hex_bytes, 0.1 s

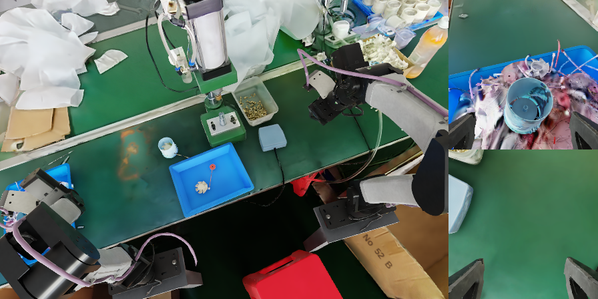R 220 673 465, -20 91 36, 78 -7 62, 61. L -620 696 180, -89 46 -6, -6 1 100, 71. Camera 809, -9 89 46, 100 10 0

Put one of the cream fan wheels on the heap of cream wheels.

80769A80B83C7D87585B6800800800800800800339
